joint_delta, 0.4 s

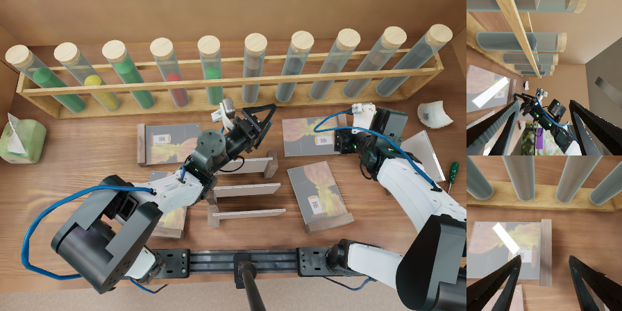R joints -11 84 39 -7 -3 -14, 349 -317 91, 61 -8 -79, 2 -99 11, 71. L joints -39 99 36 61 14 -90, 343 -64 217, 62 -78 -2, 2 -1 100, 72. Camera 62 27 786, 31 -1 -95, -2 -100 0

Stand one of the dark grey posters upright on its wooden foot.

R503500477507511504501 L500500500500500500501
